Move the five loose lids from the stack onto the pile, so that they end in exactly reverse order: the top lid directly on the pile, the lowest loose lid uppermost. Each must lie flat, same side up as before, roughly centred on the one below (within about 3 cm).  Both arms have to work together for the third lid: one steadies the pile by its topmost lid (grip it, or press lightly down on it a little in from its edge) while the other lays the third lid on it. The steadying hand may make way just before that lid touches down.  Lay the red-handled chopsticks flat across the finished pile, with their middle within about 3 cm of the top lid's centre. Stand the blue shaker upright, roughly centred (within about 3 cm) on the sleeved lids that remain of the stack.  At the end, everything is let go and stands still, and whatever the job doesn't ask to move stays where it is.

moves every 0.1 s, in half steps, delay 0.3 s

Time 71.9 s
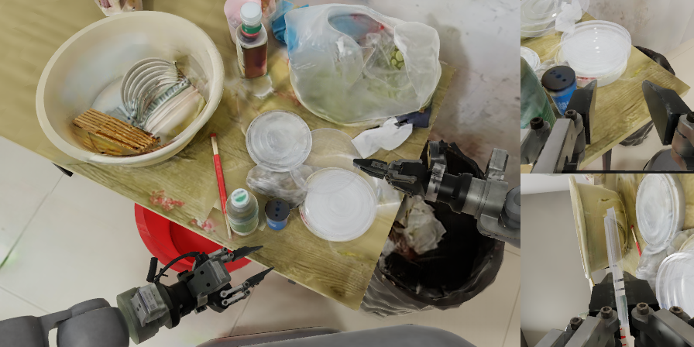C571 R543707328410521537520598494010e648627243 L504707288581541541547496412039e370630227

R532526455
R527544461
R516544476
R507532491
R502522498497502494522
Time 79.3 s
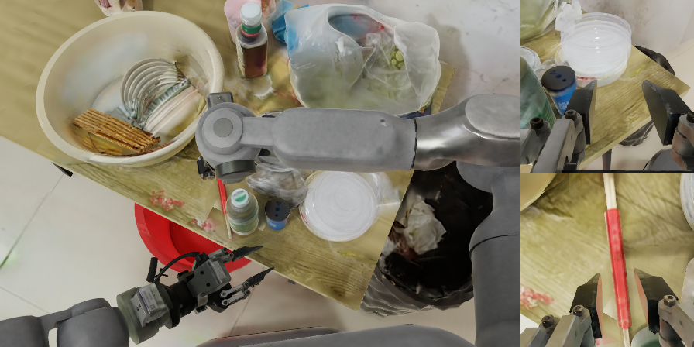C571 R481733331485598513597512520030e580647311 L504707288581541541547496412039e370630227

R500516498500500500500e498492502
R500514498e500490504
R502512502
R500514502
R500514500
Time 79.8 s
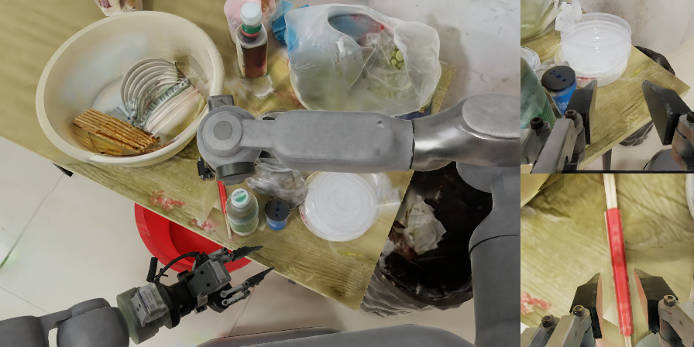C571 R481736331485598513597513519030e580647311 L504707288581541541547496412039e370630227

R502516498
R500516498
R502514498
R500512498
R500510498
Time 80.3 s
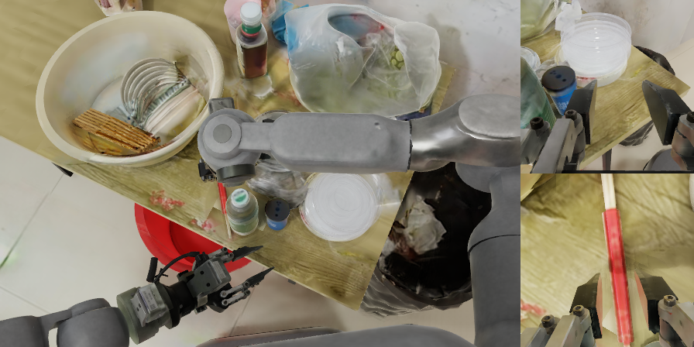C571 R481739332485598513597513519030e579647311 L504707288581541541547496412039e370630227

R500510498
R500510498
R500510500
R500500500
R500500500
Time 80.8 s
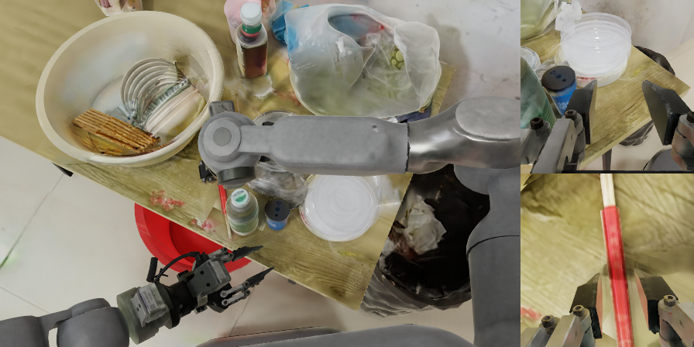C571 R481741332485598513597512519030e579648311 L504707288581541541547496412040e370630227

hold
hold
R500504498500500500484
R500506498500500500484
R502506500500500500474
R500504500500500500481
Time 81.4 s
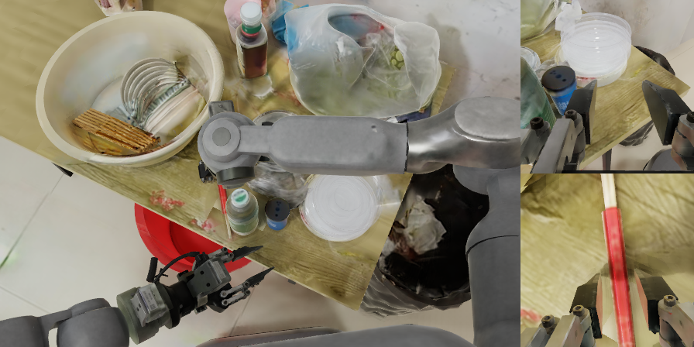C571 R481741332485598513597513519028e579648311 L504707288581541541547496412039e370630227

R500502500500500500491
R500502500500500500494
R500502500500500500494
R500502500500500500494
hold
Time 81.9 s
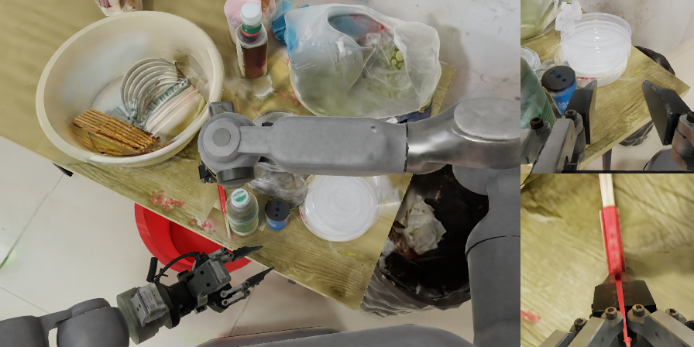C571 R481742332485598513597513519007e578648311 L504707288581541541547496412040e370630227

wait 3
R497478508500512500494
R493456515500524500494
R494442525502532502494
R501440530502536502494
R514448541500524500494
R519454552500514500494
R525462556502512500494
R533466555502510502494
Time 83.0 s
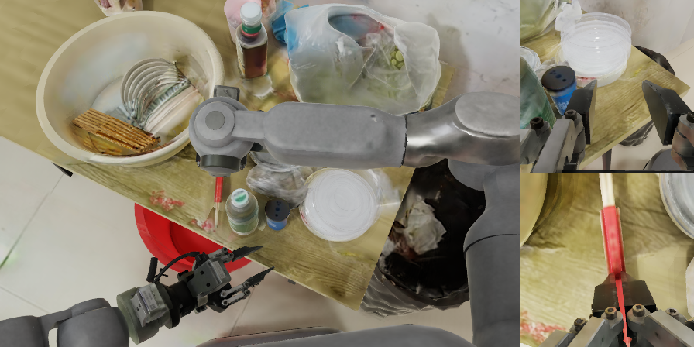C571 R482733336489598516599512496007e577646311 L504707288581541541547496412040e370630227

R539470557500510500494
R544470564500512500494
R526478542502506500494
R540478520502496500494
R557476507500488500494
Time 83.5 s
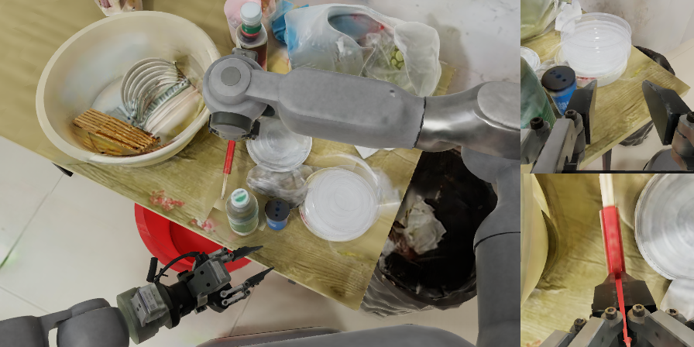C571 R489725349490598517598512487007e581642312 L504707288581541541547496412040e370630227

R549480509500492502494
R541484488500486502494
R547486463500474500494
R553486465502476500494
R553488461502478500494
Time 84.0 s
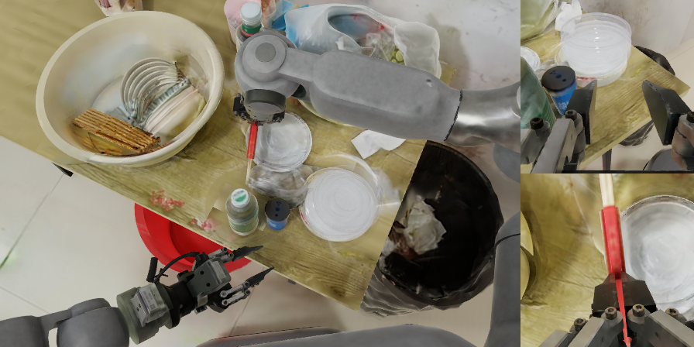C571 R500721353489598517599512492007e591639310 L504707288581541541547496412040e370630227

R552488455500476500494
R554490453500474500494
R556490455500474502494
R558490450500476500494
R558490452502476500494e562462458
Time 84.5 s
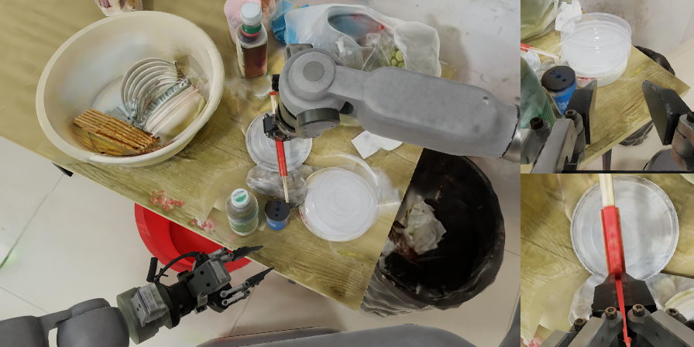C571 R513719343486598514598512514007e607636303 L504707288581541541547496412040e370630227

R552490451502474500494e560458456
R560488454502476498494
R556488453500476500494
R554490453500476500494
R553492461502478498494
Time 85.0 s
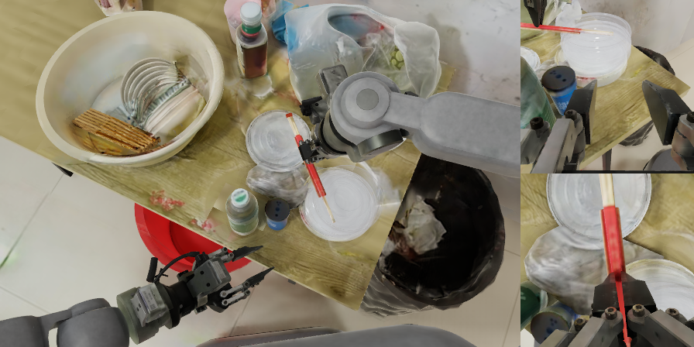C571 R527718332483598511592512537007e622628292 L504707288581541541547496412040e370630227

R552492471502482496494
R544492476502486498494e502404476
R531492485502492498494
R519502488500496498494
R509512491500496500494
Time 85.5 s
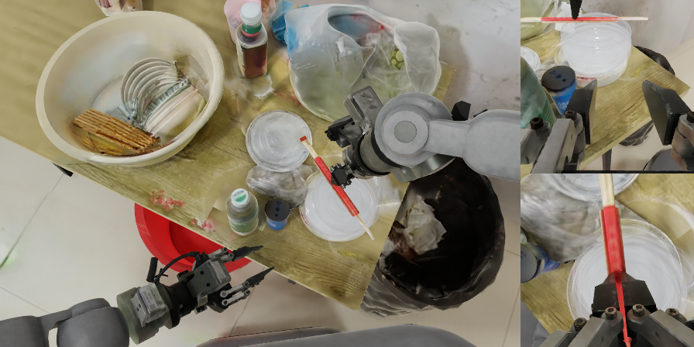C571 R538717321480598507583513554007e629608284 L504707288581541541547496412040e370630227

R507516489e490474503
R505514487500496500494e485464507
R509510493
R507510493
R503510494500498500494e486474505
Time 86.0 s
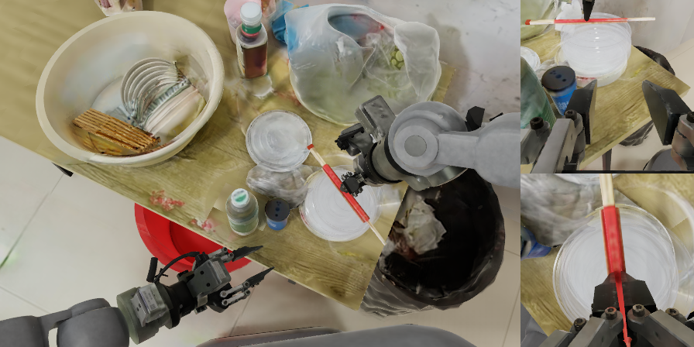C571 R542719319480598506581513557007e629600282 L504707288581541541547496412040e370630227

R501508494e479464510
R506500499
R504498500
hold
hold
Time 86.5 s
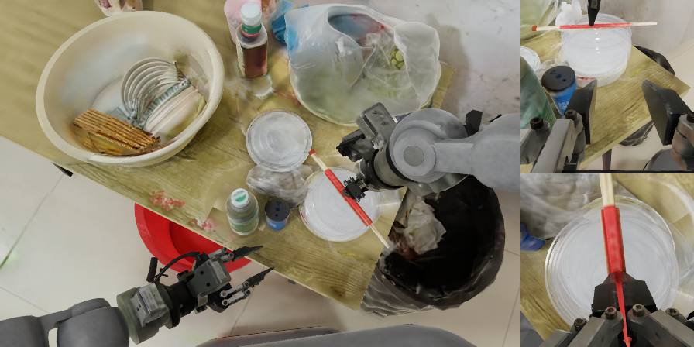C571 R543721318481598506580512559007e626595284 L504707288581541541547496412040e370630227

hold
R498498498500498500518
R498498500500498500518
R498500500500500500514
R500500500500500500505
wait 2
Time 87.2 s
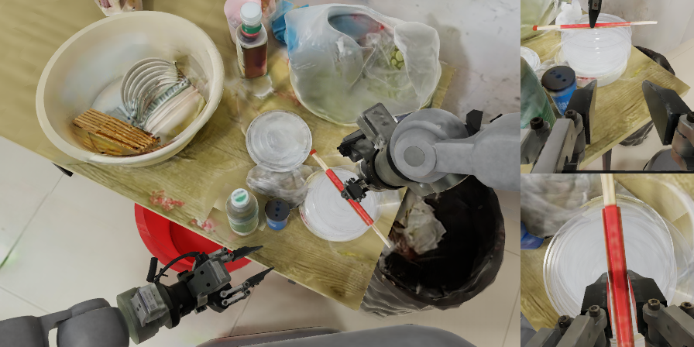C571 R543721318481598506580512559021e626594283 L504707288581541541547496412040e370630227

hold
R494474499500498502500
R490446497500496502500
R476456496507480507539e499468484
R468482497511468511539e495478492
R470502485509466509529
R464506483509464509511
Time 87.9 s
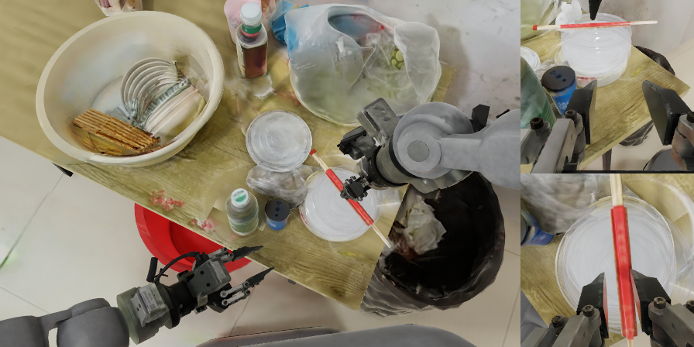C571 R541715317479598506577513563028e626592282 L504707288581541541547496412040e370630227

R460506480507464511500e483488512
R460506482507464511500e475478516
R468508483507464507500
R466508483507466509500
R467514487509466511500
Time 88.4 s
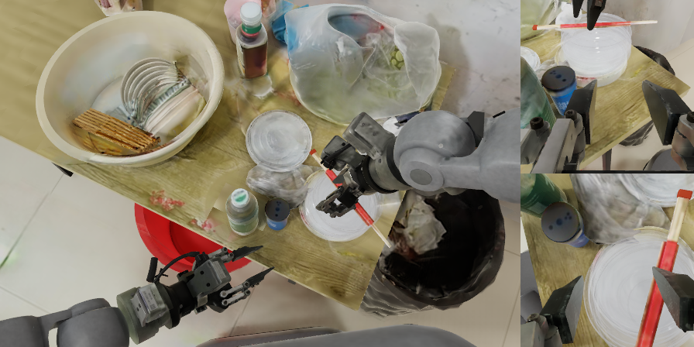C571 R531715315467594506550512586061e625589282 L504707288581541541547496412040e370630227

R471518489509464509500e470490525
R477524490507468507500e467490529
R486524495505472506500
R490522497503478506500
R494518501504484504500
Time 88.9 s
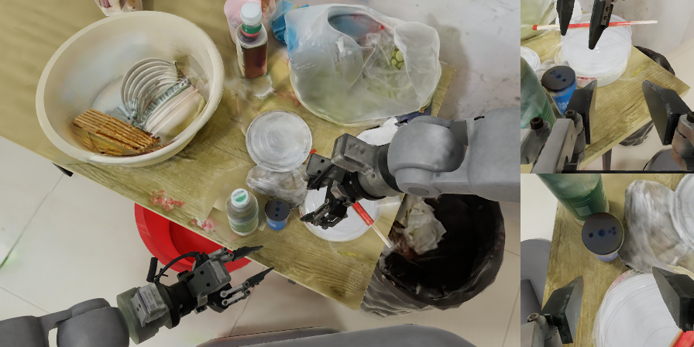C571 R522717312457590501518507598062e620588286 L504707288581541541547496412040e370630227

R496518498504488504500
R494516499502488504500
R496516498500488504500
R496516500502486504500
R498514500502492502500
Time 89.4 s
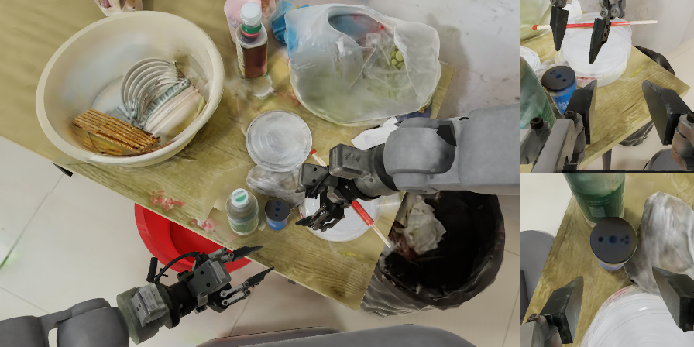C571 R518721311453588497500503600062e616589291 L504707288581541541547496412040e370630227

R500508500
hold
hold
hold
R492520505
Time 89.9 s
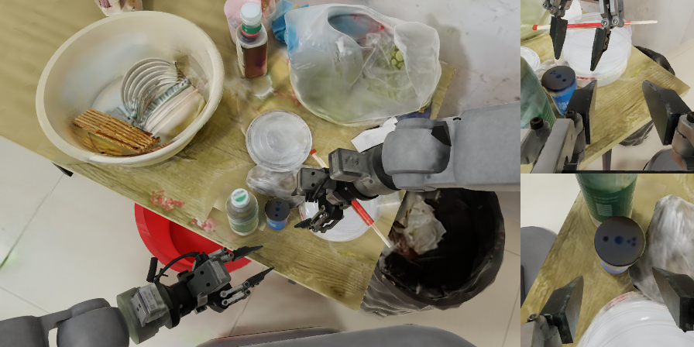C571 R517724311451587495493502600062e614591293 L504707288581541541547496412040e370630227

R485540507
R480544502
R478542498
R476538498
R478538496
R484528498e491532515
R488518497e497526508
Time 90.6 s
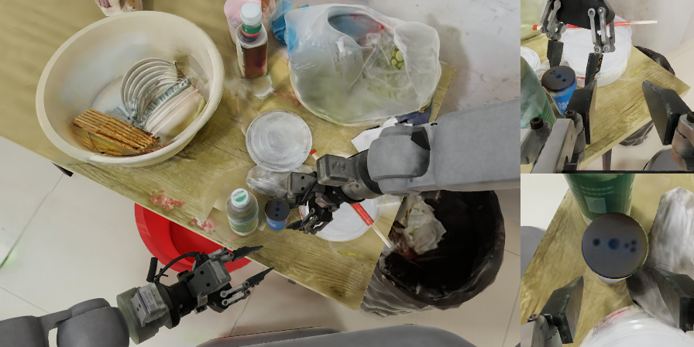C571 R514733312451587495493501600062e609596299 L504707288581541541547496412040e370630227

R492506501500500500460
R498502502502500500460
R498500502500500500460
R500500498500500500460
R500500498500500500460
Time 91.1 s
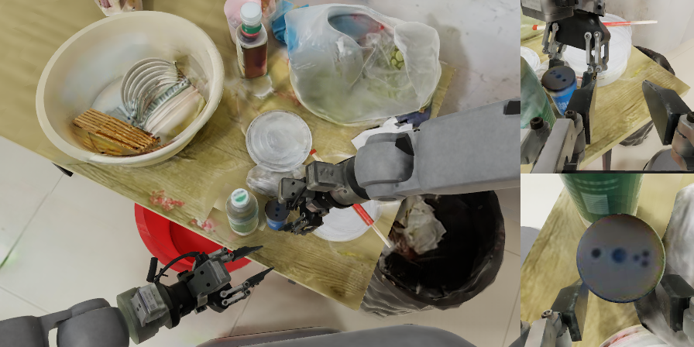C571 R511738312451587495492501600048e607601302 L504707288581541541547496412040e370630227

R500500498500500500460
R500476498
R502452498
R502432502
R504428504
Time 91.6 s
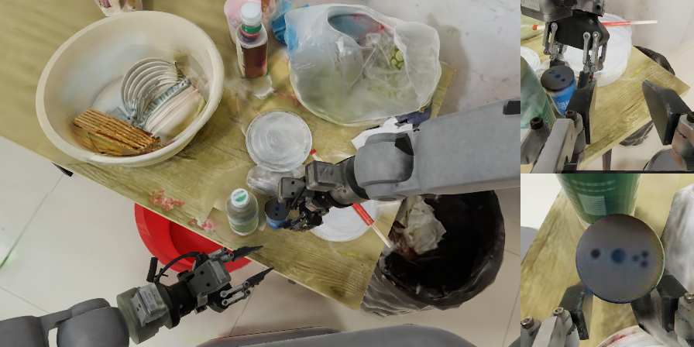C571 R511737312452587495492501600045e607600302 L504707288581541541547496412040e370630227

R502454504e530486475
R500482504e519504488
R496496500
R498498498
hold
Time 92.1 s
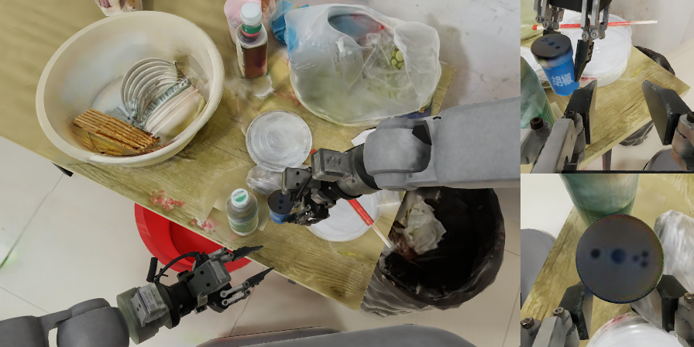C571 R512725312452588496493501600045e612594296 L504707288581541541547496412040e370630227

hold
R499498528500514500490
R499498558500530500490
R499498578500536500490
R501500578500534500490
R501500556502522500490e506520501
R501500554502524500490e506522501
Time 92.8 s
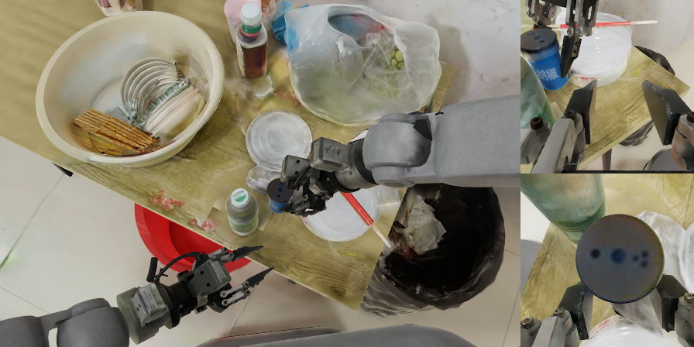C571 R512725319452587501506502600045e613596296 L504707288581541541547496412040e370630227

R498498566500534502490
R499498554500524500490
R499500554500522500490
R500500566502530500490
R501500556502524500490
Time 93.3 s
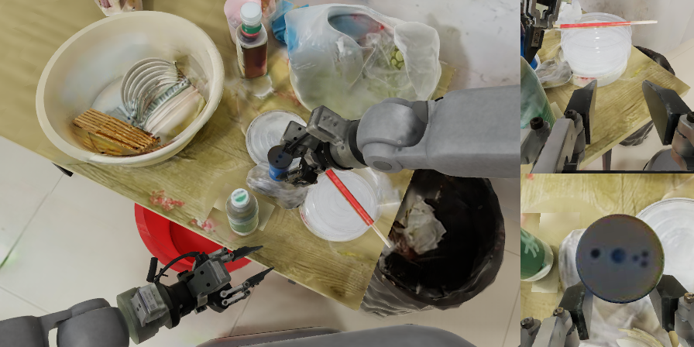C571 R512725334454587514532502595045e614600297 L504707288581541541547496412040e370630227

R498504544500520500490
R500508546500524500490
R500508542502522500490
R498506526502514500490
R497512514
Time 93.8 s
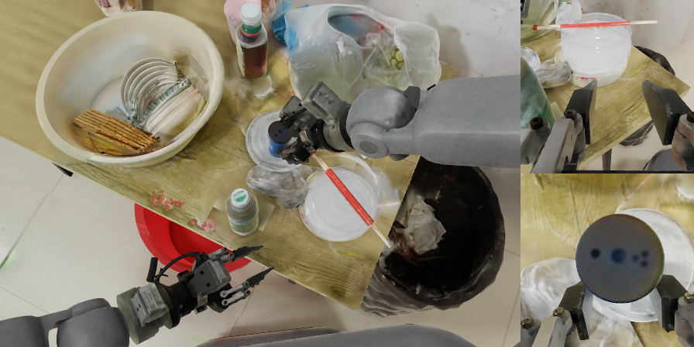C571 R512725347458588523552502585045e612603299 L504707288581541541547496412040e370630227

R499518510
R501518508e487502509
R501516506e487500509
R503516506
R503516508
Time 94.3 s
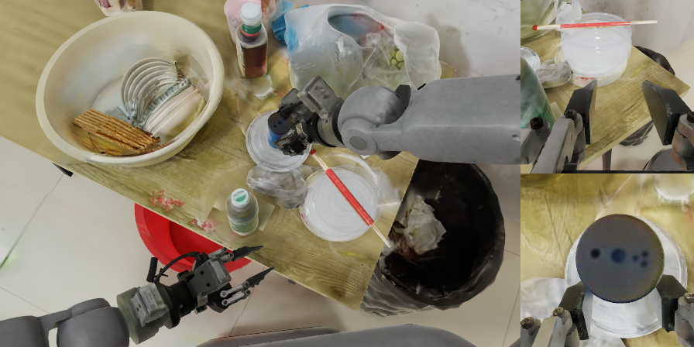C571 R512728352460587528559501581045e609605302 L504707288581541541547496412040e370630227

R503518506
R500512504
R500506502
hold
hold
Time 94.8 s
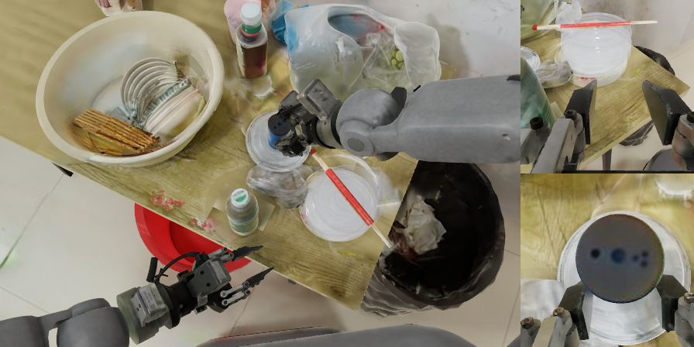C571 R512731353460587528559501581045e607606303 L504707288581541541547496412040e370630227

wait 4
R500500502500500500524
R500500502500500500524
R500500500500500500521
R500500498500500500508
hold
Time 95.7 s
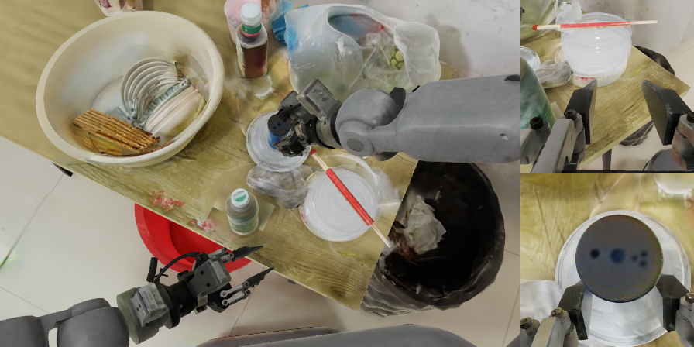C571 R512732353460587528559501581053e607606303 L504707288581541541547496412040e370630227

hold
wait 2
R511470491
R524440482
R526410475
R521398468
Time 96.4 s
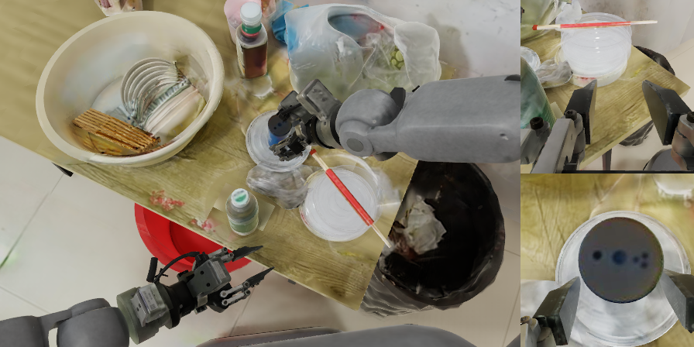C571 R513731352460587528559501581067e608605302 L504707288581541541547496412040e370630227

R513398465
R507404467
R500442482
R496476498
hold
